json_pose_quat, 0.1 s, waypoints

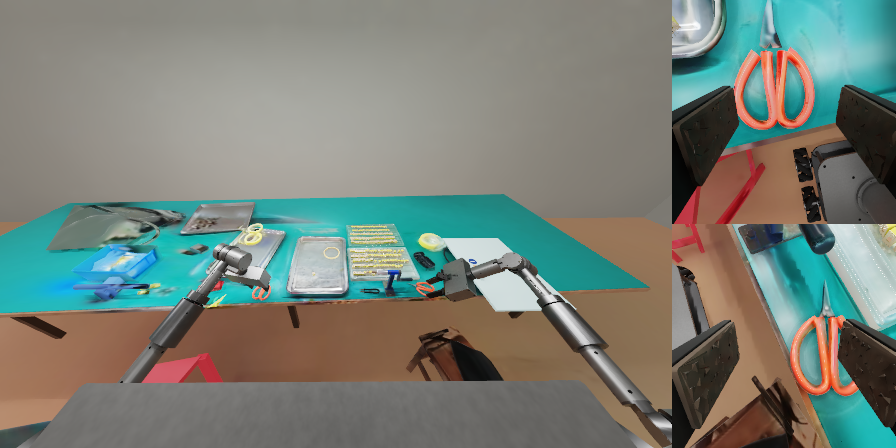R 540 -399 69, 22 53 -82, 93 -37 1, 60. L 553 319 68, 26 -5 -96, -20 -98 0, 60. Base. Camera 80 -1 760, 79 0 -61, 0 -100 0
{"right": {"position": [0.540, -0.399, 0.069], "rotation": [0.166, -0.787, -0.538, -0.250], "gripper": 0.060}, "left": {"position": [0.553, 0.319, 0.068], "rotation": [0.014, 0.986, -0.100, 0.132], "gripper": 0.060}, "base": [0.000, 0.000, 0.000]}

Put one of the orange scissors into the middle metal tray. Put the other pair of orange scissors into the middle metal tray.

{"right": {"position": [0.539, -0.400, 0.069], "rotation": [0.166, -0.789, -0.536, -0.250]}, "left": {"position": [0.553, 0.320, 0.068], "rotation": [0.013, 0.985, -0.102, 0.136], "gripper": 0.061}, "base": [0.005, 0.001, 0.000]}
